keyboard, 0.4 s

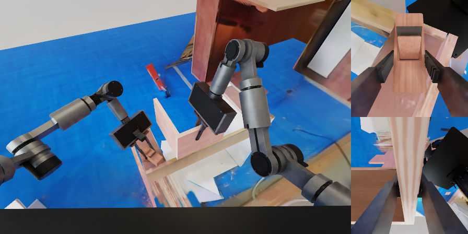R 74 496 345, -22 97 -13, 45 -1 -89, 15. L -117 654 362, 46 81 -36, -62 0 -79, 40. Base. Camera 1281, 0 75 66, 100 0 0

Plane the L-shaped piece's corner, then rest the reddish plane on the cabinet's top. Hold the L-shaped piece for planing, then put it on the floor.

R> x15 L> z20
